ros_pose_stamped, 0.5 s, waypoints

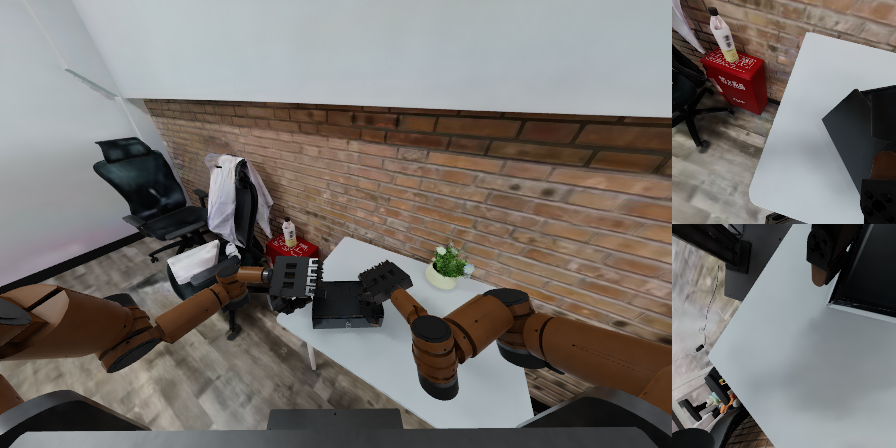R 484 -150 91, -26 -15 -95, -90 40 18, 113, tips -83 -40 168, -161 -185 130, -130 -202 137, -37 -90 43, -19 -109 35. L 508 71 111, 27 -24 -93, 41 -85 33, 0, tips -96 88 133, -90 102 133, -44 74 93, -37 90 43, -18 109 36. Base. Camera 91 0 717, 82 -1 -57, -1 -100 0
right_pose: {position: {x: 0.4841, y: -0.1495, z: 0.0908}, orientation: {x: 0.546, y: -0.824, z: -0.008, w: 0.152}}
right_gripper: {position: 0.1133}
right_thumb: {thumb_x: -0.0827, thumb_y: -0.0396, thumb_z: 0.1680}
right_index: {index_x: -0.1614, index_y: -0.1853, index_z: 0.1298}
right_middle: {middle_x: -0.1296, middle_y: -0.2019, middle_z: 0.1373}
right_ring: {ring_x: -0.0369, ring_y: -0.0902, ring_z: 0.0434}
right_little: {little_x: -0.0190, little_y: -0.1092, little_z: 0.0345}
left_pose: {position: {x: 0.5076, y: 0.0706, z: 0.1109}, orientation: {x: 0.956, y: 0.232, z: 0.104, w: 0.149}}
left_gripper: {position: 0.0000}
left_thumb: {thumb_x: -0.0962, thumb_y: 0.0876, thumb_z: 0.1334}
left_index: {index_x: -0.0900, index_y: 0.1021, index_z: 0.1329}
left_middle: {middle_x: -0.0439, middle_y: 0.0743, middle_z: 0.0925}
left_ring: {ring_x: -0.0369, ring_y: 0.0904, ring_z: 0.0426}
left_little: {little_x: -0.0182, little_y: 0.1090, little_z: 0.0356}
base: {forward: 0.0000, left: 0.0000, turn_left: 0.000}

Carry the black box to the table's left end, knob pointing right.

right_pose: {position: {x: 0.5090, y: -0.1443, z: 0.0909}, orientation: {x: 0.594, y: -0.790, z: 0.003, w: 0.152}}
right_gripper: {position: 0.1086}
right_thumb: {thumb_x: -0.0829, thumb_y: -0.0398, thumb_z: 0.1680}
right_index: {index_x: -0.1614, index_y: -0.1852, index_z: 0.1295}
right_middle: {middle_x: -0.1298, middle_y: -0.2020, middle_z: 0.1371}
right_little: {little_x: -0.0192, little_y: -0.1093, little_z: 0.0342}
left_pose: {position: {x: 0.5052, y: 0.0769, z: 0.1103}, orientation: {x: 0.939, y: 0.291, z: 0.113, w: 0.143}}
left_thumb: {thumb_x: -0.0956, thumb_y: 0.0878, thumb_z: 0.1330}
left_index: {index_x: -0.0900, index_y: 0.1021, index_z: 0.1330}
left_middle: {middle_x: -0.0439, middle_y: 0.0741, middle_z: 0.0919}
left_ring: {ring_x: -0.0373, ring_y: 0.0907, ring_z: 0.0420}
left_little: {little_x: -0.0181, little_y: 0.1090, little_z: 0.0358}
base: {forward: 0.0000, left: 0.0001, turn_left: 0.001}
